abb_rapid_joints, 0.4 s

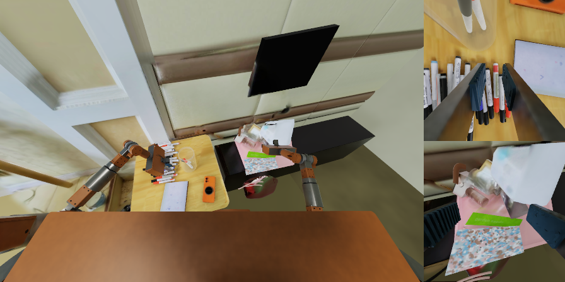R joints 110 -79 -85 -78 15 53 -7, 596 -395 139, 73 -1 -68, -2 -100 -1, 88. L joints -103 -72 122 -99 -39 82 46, 452 256 116, 8 -41 -91, -99 -16 -1, 20. Torso joints 26. Base. Camera 59 2 883, 62 -1 -79, 0 -100 1
T_ROB_R: MoveAbsJ [110.0,-78.8,-85.2,-78.2,14.8,52.6,-7.4], vmax, fine, tool0;
T_ROB_R: g_MoveTo 88.0;
T_ROB_L: MoveAbsJ [-102.5,-72.1,122.5,-99.5,-39.1,82.5,46.0], vmax, fine, tool0;
T_ROB_L: g_MoveTo 20.2;
Set_torso [26.5];
Set_base [0.0,0.0,0.0];

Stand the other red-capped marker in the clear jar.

T_ROB_L: MoveAbsJ [-100.0,-73.1,121.0,-91.9,-40.9,74.6,52.6], vmax, fine, tool0;
T_ROB_L: g_MoveTo 19.9;
